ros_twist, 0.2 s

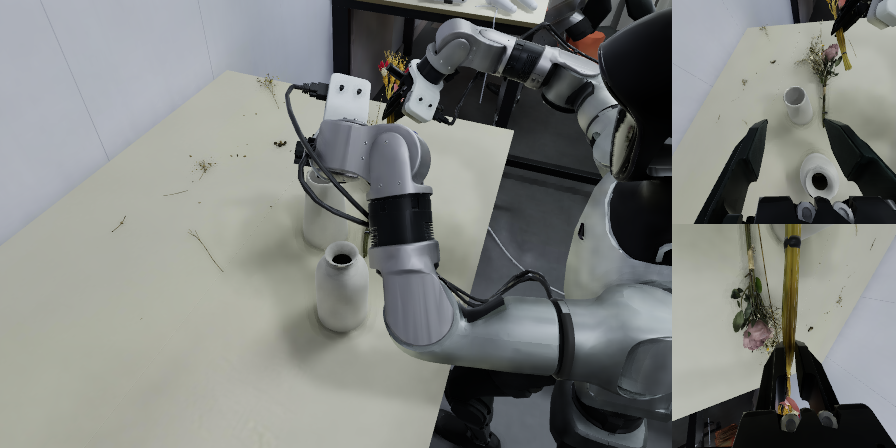R 366 -282 159, 54 11 -83, 79 28 55, 7. L 373 -28 242, 42 -67 -61, -91 -35 -24, 60. Camera 172 432 606, 28 -66 -70, -92 -38 0

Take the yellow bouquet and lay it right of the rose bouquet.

right_twist: {linear: {x: -0.072, y: -0.121, z: -0.043}, angular: {x: -0.11, y: 0.15, z: -0.08}}
right_gripper: {position: 0.000}
left_twist: {linear: {x: 0.001, y: -0.003, z: 0.000}, angular: {x: 0.00, y: 0.00, z: 0.00}}
left_gripper: {position: 0.060}
